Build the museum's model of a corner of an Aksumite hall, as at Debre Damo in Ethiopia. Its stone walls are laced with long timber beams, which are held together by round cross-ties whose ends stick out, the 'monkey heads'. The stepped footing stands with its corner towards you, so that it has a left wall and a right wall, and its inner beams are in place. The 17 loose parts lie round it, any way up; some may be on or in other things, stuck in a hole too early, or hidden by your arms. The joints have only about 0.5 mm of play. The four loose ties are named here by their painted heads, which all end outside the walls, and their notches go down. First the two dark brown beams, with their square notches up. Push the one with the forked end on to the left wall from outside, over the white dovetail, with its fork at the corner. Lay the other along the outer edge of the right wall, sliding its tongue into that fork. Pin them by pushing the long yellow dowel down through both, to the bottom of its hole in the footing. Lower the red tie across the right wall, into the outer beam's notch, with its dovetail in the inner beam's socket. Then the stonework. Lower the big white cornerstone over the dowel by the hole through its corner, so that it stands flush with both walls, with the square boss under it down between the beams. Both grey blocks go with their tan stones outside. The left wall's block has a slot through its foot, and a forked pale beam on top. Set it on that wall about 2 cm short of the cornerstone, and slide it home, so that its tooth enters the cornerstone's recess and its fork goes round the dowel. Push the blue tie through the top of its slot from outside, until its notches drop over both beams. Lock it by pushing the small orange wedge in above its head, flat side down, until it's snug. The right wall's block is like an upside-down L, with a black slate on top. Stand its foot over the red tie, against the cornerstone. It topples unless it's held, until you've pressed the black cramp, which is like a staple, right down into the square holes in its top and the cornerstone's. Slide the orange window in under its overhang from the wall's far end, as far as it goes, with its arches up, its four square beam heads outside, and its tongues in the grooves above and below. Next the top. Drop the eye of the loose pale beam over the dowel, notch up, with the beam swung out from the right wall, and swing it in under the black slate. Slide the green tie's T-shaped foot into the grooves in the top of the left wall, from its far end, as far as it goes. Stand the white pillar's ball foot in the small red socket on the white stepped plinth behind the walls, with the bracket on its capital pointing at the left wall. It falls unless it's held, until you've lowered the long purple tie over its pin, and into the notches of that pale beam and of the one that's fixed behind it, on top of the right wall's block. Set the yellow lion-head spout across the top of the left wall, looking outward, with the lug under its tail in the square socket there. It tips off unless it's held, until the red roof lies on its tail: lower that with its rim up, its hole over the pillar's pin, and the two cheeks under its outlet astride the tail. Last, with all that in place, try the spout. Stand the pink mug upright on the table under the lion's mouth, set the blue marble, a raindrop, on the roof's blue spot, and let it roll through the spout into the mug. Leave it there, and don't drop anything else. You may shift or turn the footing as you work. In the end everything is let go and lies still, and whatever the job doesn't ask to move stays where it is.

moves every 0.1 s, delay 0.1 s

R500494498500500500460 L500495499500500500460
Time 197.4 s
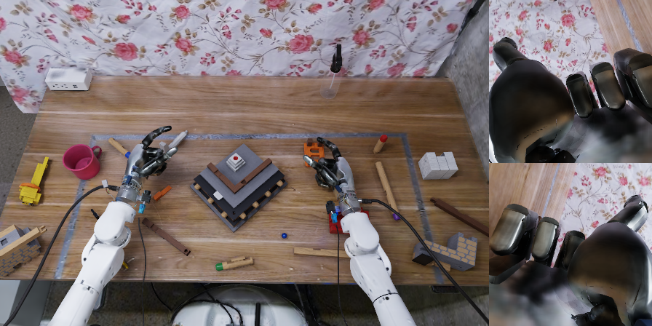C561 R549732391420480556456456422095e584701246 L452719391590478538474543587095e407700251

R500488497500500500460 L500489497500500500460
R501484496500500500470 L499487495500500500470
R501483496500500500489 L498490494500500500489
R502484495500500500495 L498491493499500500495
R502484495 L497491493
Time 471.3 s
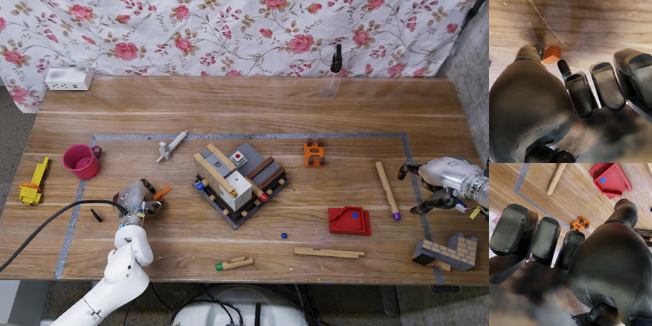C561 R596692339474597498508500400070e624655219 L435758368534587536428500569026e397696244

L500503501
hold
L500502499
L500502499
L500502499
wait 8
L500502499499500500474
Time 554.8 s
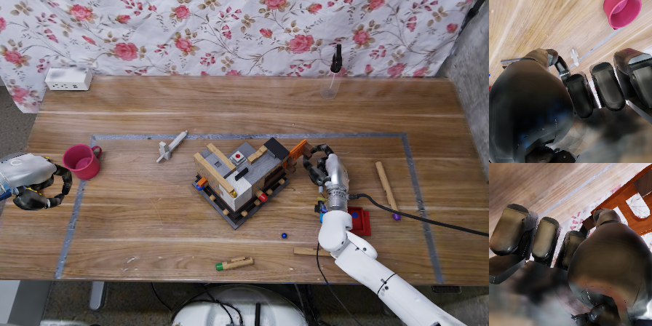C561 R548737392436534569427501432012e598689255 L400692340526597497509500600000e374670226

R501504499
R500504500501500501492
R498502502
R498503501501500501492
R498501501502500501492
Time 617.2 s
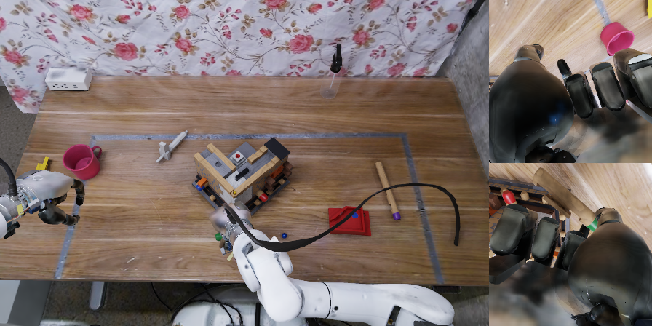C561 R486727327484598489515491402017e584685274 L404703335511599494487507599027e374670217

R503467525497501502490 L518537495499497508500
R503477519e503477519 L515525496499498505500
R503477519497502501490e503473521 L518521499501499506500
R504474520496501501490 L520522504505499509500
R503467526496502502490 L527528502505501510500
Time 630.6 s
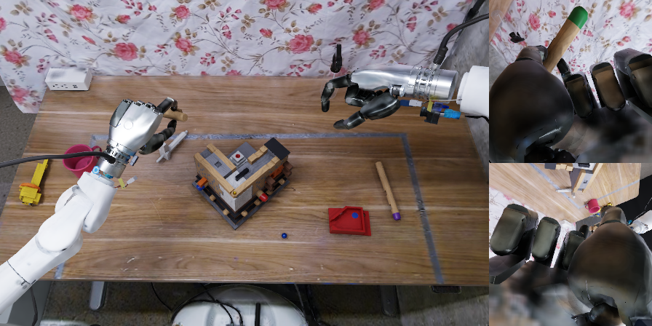C561 R547647359436573475541505409030e621630260 L460677382542564564505428569018e376665252

R521515494500503500500 L494505505493501502490
R520515493501503499500e505506483 L494500506494500502490
R524516491502504498500 L494505506490498502490e502501504
R532520490502506497500 L494505507489498503490e503503506
R519512492501504499500 L498501504494499501490
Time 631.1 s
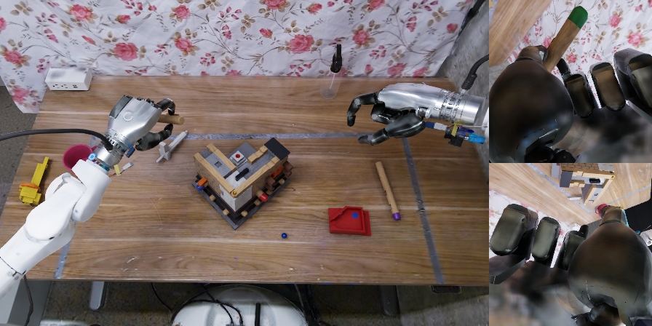C561 R560655355436575482534506406030e624633250 L457681384538577552508442581018e376663254

R519513491501504498500 L499503504493499501490
R524516489502505497500 L498505504490498502490
R534522487503506495500e501525472 L497504506489497503490
R529518489502506496500e500522476 L498500505494498502490
R533520486502507495500e501516471 L500500504494497501490
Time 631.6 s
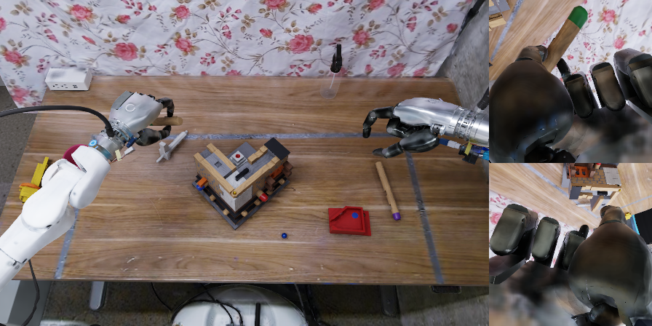C561 R568661352438578487529507405030e625640242 L456684386533585541507455589018e377664258

R537522483502508493500e501524468 L499505504490496502490
R540525482502508492500e500537468 L501505504489496502490
R531517486502506494500e499536477 L502498504494498501490e507505511
R527515487502506494500 L502499504494497501490
R524516488502506493500 L501504504491495501490
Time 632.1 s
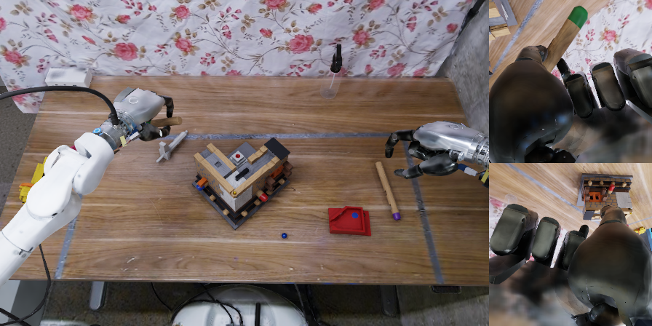C561 R582670345446584494521507402030e624652232 L454688387527592528503470595018e380664264

R525521486502506491500 L502506504489495502490
R515513490501503494500e496521489 L503500504494497501490
R512514492500503493500e496517491 L504499505494496501490
R516520493501504489500 L502505504490494502490
R516523491500504489500 L505505504490494501490
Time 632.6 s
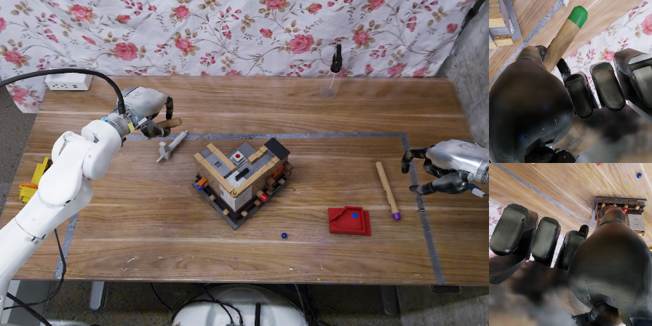C561 R592680340460592499513505401030e623661226 L454692388521597514495487599018e385665271

R511527494498503489500 L506502505490493501490
R508532498497504489500 L506505505488492502490
R504527499498503491500 L508503505491494501490
R499514498499501496500 L510502506490492501490
R497504499 L508508505487489502490
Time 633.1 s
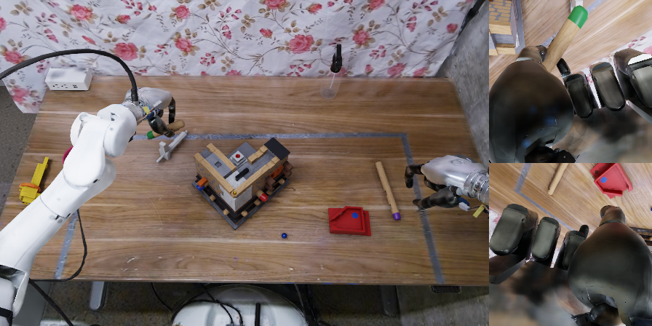C561 R596692339475597498508500400030e622663222 L454697389516599497481506598018e394663282

L513510506486488502490
L514509507487488502490
L516510507487487502490
L516511507487487502490e535474531
L519514507488486503490e539472530
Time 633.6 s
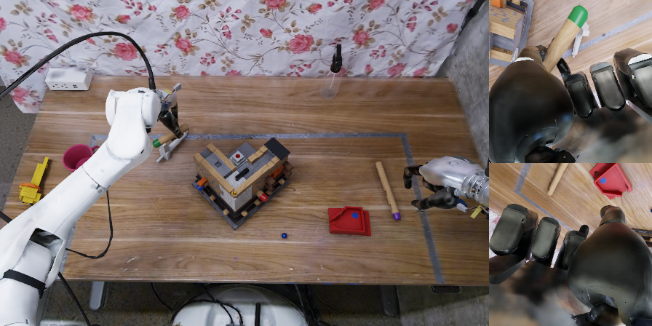C561 R596692339475597498508500400030e622663222 L459706390516596475459529586018e410658295

L516513509490486506490
L520512506494489507490
L522512502496493506490
L520511499497495505490e531485510
L515509500498496504490e525484508
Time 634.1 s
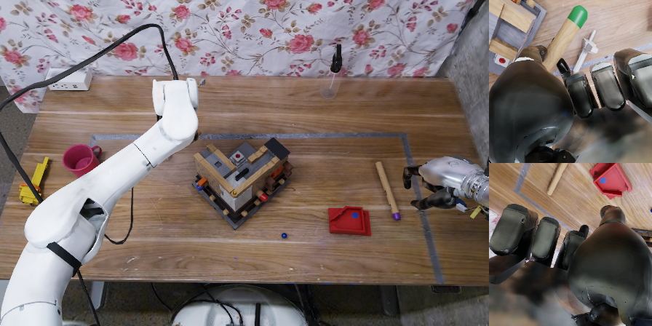C561 R596692339475597498508500400030e622663222 L466714391512593466441535573018e428651304

L508503503500497505490
L506500503500498503490
L507501498
L507500496
L507500495e500490502
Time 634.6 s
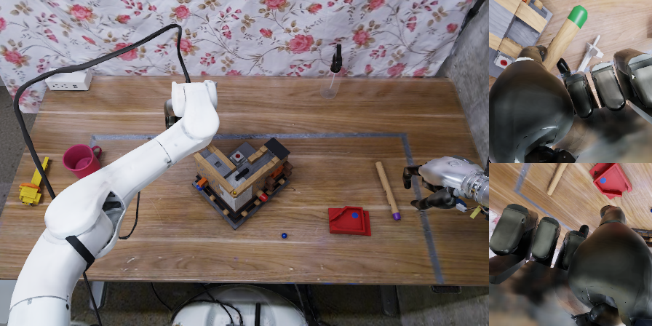C561 R596692339475597498508500400030e622663222 L469716390509593465437532570018e435647306

L505500496e499488502
L500496500
L500495501
hold
hold
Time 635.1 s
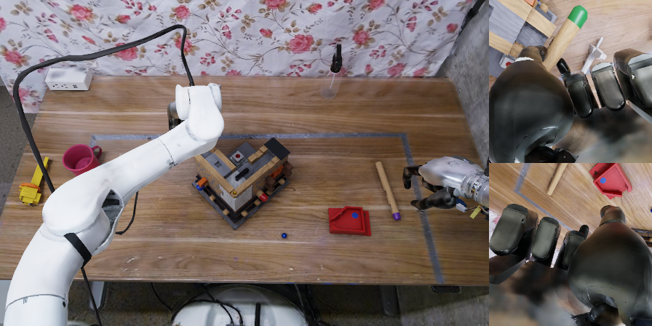C561 R596692339475597498508500400030e622663222 L471716389509593465437532571018e434645306

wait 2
L501499499501500501490
L502499499502501503490
L502499499
L502499499
hold
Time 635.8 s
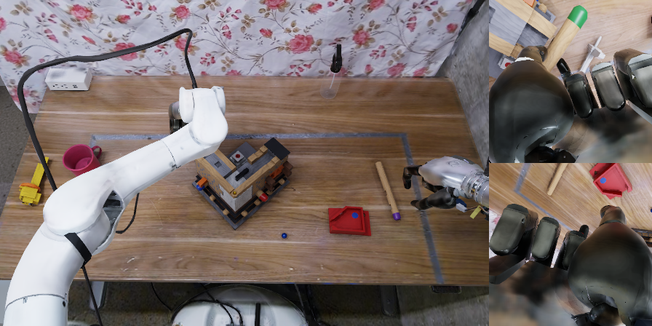C561 R596692339475597498508500400030e622663222 L471715388506594467437530572018e435645306

hold
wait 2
L502500499
L503500498
L503500497
L503500497
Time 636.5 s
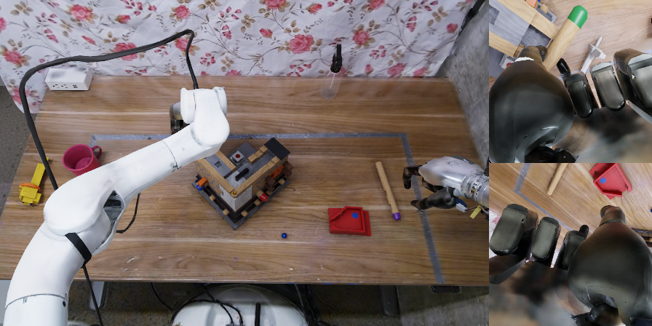C561 R596692339475597498508500400030e622663222 L472715388506594467437529572018e435644306

L503500497e500491501
L503500497e500489502
L500498499
hold
hold
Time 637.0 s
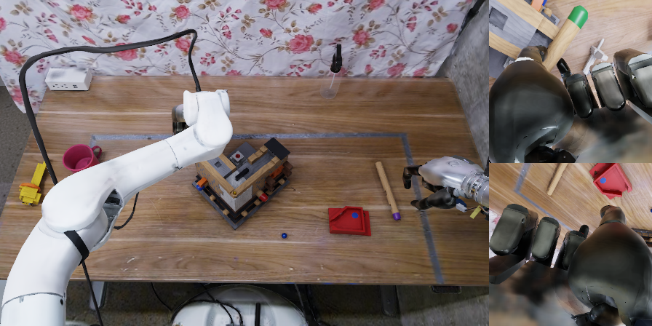C561 R596692339475597498508500400030e622663222 L473715386506594467437530572018e435642307

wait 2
L500499500499500498490
L501499499498500497490
L502500498497500496490
L502501497497500496490
L501502497498500498490
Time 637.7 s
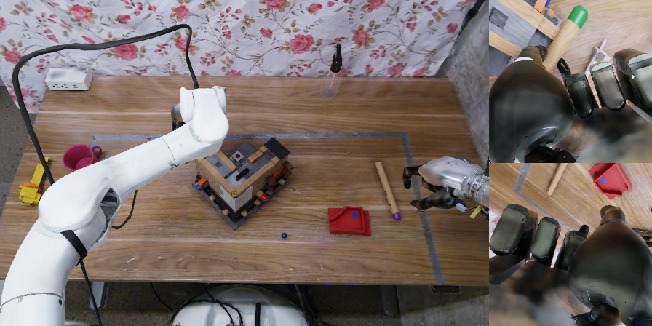C561 R596692339475597498508500400030e622663222 L473714386510593464438534571018e434641307

L501503498e500496501
L501503498e501496501
hold
hold
hold
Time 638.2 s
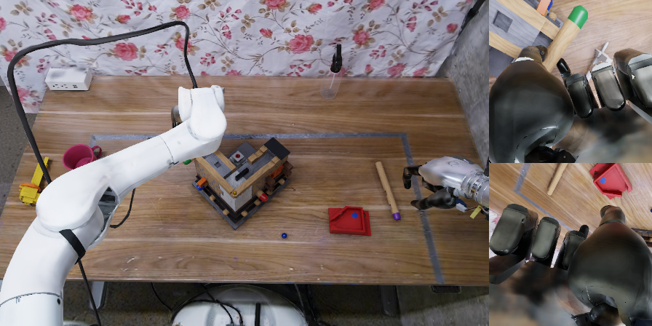C561 R596692339475597498508500400030e622663222 L474715385511592463439535571018e433640307

hold
hold
hold
hold
hold
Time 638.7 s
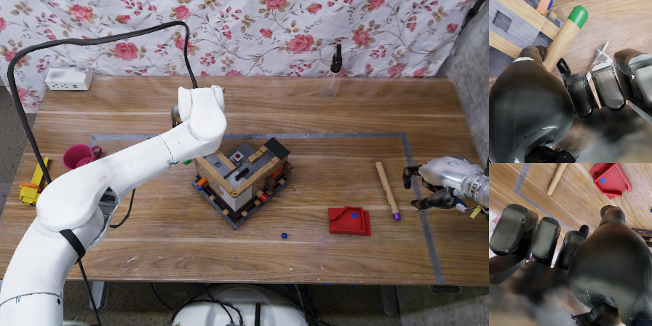C561 R596692339475597498508500400030e622663222 L474715385511592463439535571018e433640307

hold
L500500500500500500515
L500500500500500500515
L500500500500500500512
hold
L500497500
L499493501
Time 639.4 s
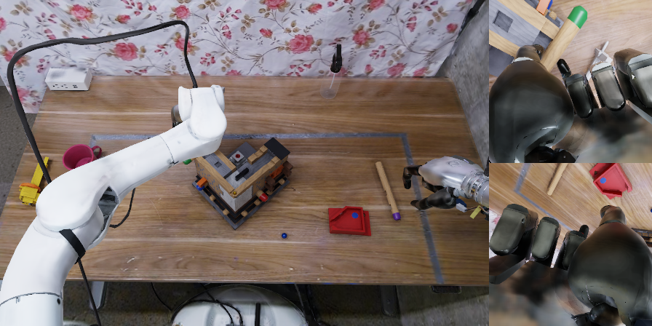C561 R596692339475597498508500400030e622663222 L474715386511592463439535571026e433639307

L499488503
L498485504
L498481505e502479502
L498479505e502477502
L497482508
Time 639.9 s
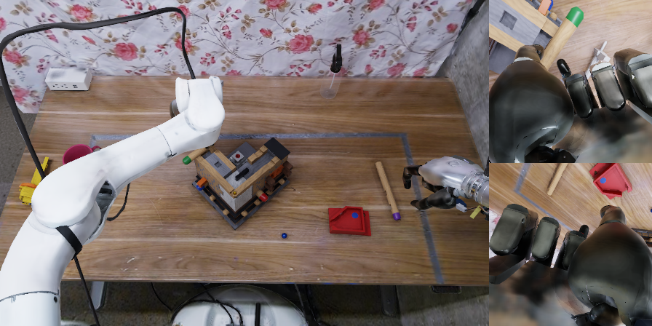C561 R596692339475597498508500400030e622663222 L473708387511592462439536570026e434635307

L499490505
hold
hold
hold
L489506508499500497540
L479511517498500494540
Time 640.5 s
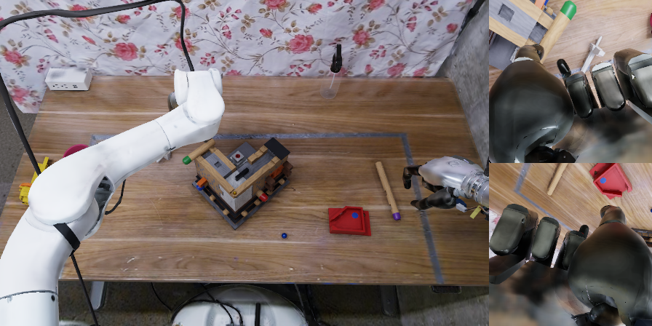C561 R596692339475597498508500400030e622663222 L473705389511592463440536572046e434633308

L471521516497498494540
L474529507496497496525
L480529502497498497514
L488520499
L491518498
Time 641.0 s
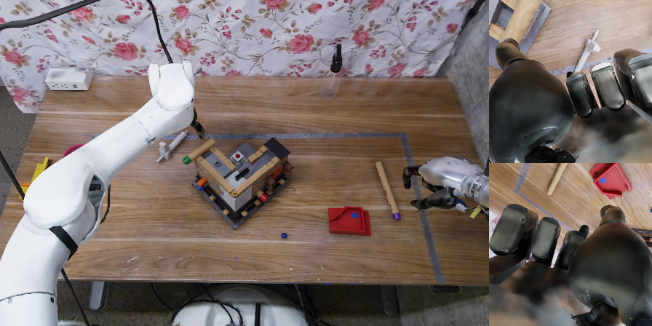C561 R596692339475597498508500400030e622663222 L463712396518591462441541569087e431636307

L493519498
L493520497498499499500
L494519496
L495516497
L495515497
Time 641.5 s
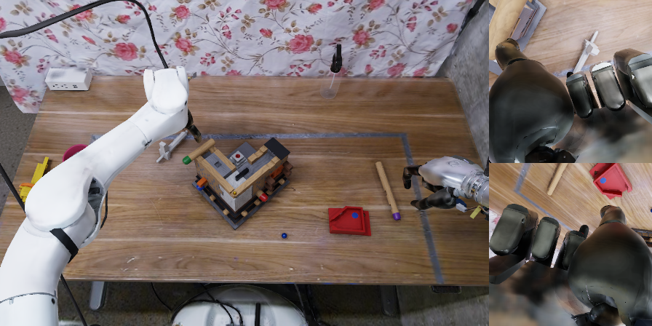C561 R596692339475597498508500400030e622663222 L461717396519590461441542569087e430639307

L496515497
L496515497498500499500
L496514497
L498511497
L500508496
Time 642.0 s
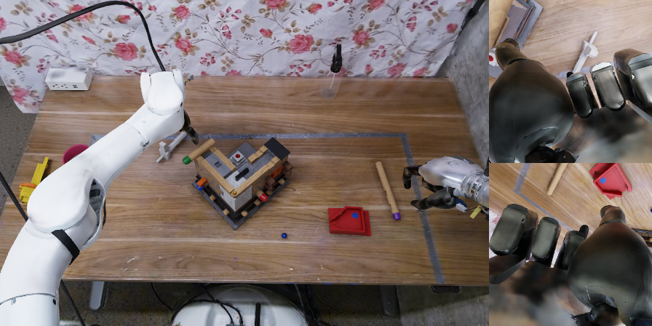C561 R596692339475597498508500400030e622663222 L459719397520590461441543569087e430640307

L501507496
L500507496
L500507496
L500506497
L499503498
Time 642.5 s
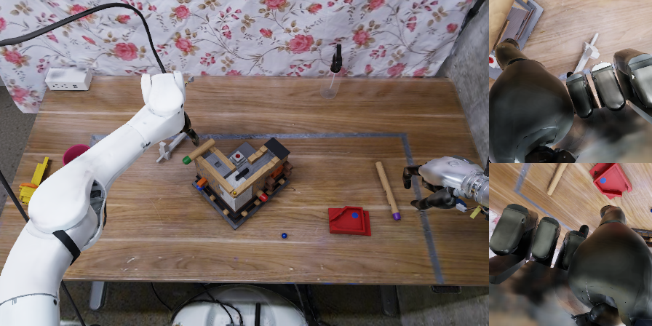C561 R596692339475597498508500400030e622663222 L459721396520589460442544568087e430641307

hold
hold
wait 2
L501500499
L503499498
L504498498
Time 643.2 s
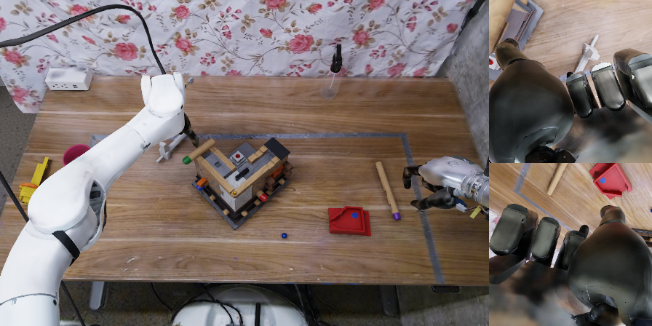C561 R596692339475597498508500400030e622663222 L459721395520589460441544568087e430641306

L503497498
L503498497
L503498497
L503498497
L503498497
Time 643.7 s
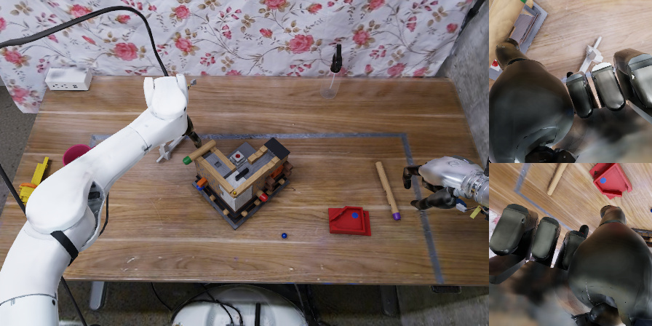C561 R596692339475597498508500400030e622663222 L461721394520589460441544568087e429641306

L503498497
L503499497
L503499497
L503499497
L503499496
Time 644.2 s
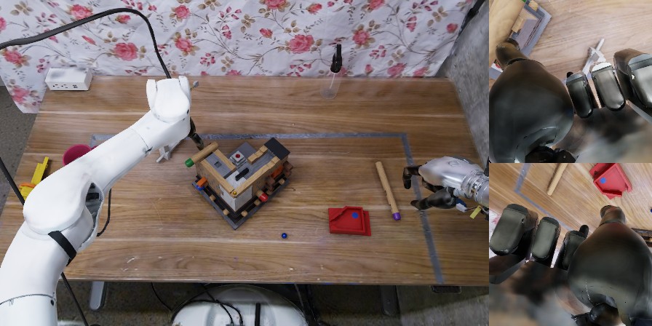C561 R596692339475597498508500400030e622663222 L463721392520589460442544568087e428641306

L503499496
L502499498
hold
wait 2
L497495503
L494490507
